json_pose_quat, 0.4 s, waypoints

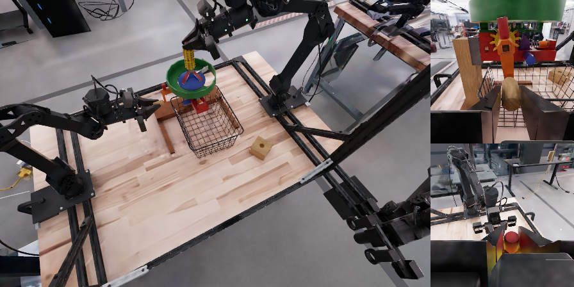R 88 -77 396, 28 88 -39, 96 -29 2, 15. L 109 62 180, -4 -99 -9, -100 4 -2, 19. Camera -445 102 774, 44 -23 -87, -46 -89 1
{"right": {"position": [0.088, -0.077, 0.396], "rotation": [0.321, -0.669, -0.500, -0.447], "gripper": 0.015}, "left": {"position": [0.109, 0.062, 0.180], "rotation": [0.482, 0.508, -0.537, 0.471], "gripper": 0.019}}

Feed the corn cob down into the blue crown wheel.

{"right": {"position": [0.089, -0.077, 0.390], "rotation": [0.321, -0.667, -0.501, -0.448], "gripper": 0.000}, "left": {"gripper": 0.000}}
